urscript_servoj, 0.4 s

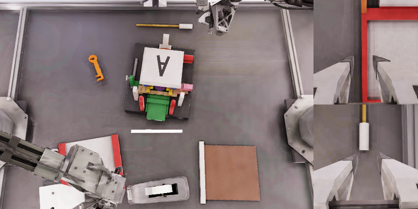R joints -52 14 20 30 32 -75, 336 -138 80, 18 48 -86, 98 -4 18, 23. L joints -22 17 13 -13 83 152, -173 177 79, -7 43 -90, 99 16 0, 21. Camera -161 14 798, 30 -2 -96, -1 -100 1
servoj([-0.9125, 0.2491, 0.3522, 0.5196, 0.5670, -1.3035]) # right
rq_move(158) # right
servoj([-0.3915, 0.3052, 0.2253, -0.2268, 1.4410, 2.6539]) # left
rq_move(165) # left

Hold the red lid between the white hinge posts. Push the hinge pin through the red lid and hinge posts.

servoj([-0.9111, 0.2689, 0.3466, 0.5521, 0.5674, -1.3232]) # right
rq_move(159) # right
servoj([-0.3894, 0.3065, 0.2240, -0.2248, 1.4423, 2.6551]) # left
rq_move(166) # left
